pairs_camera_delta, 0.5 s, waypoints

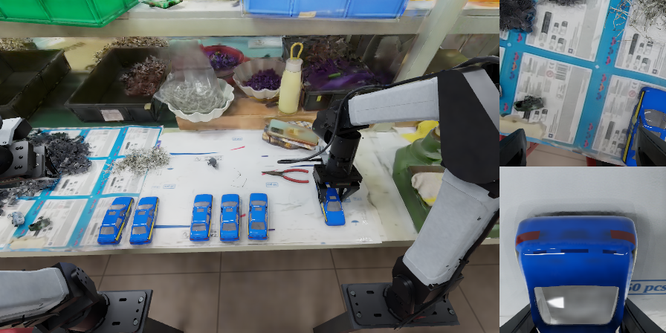R 216 83 618, 0 82 57, 100 -2 3, 51. L -455 24 487, -9 35 93, 96 -22 18, 73. Camera 549, 0 -64 -77

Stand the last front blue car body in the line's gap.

R: position x=-39 y=-43 z=-48 rotation rx=+1.6 ry=-10.4 rz=-11.5 grip=-41 | L: position x=+0 y=+0 z=+0 grip=+1
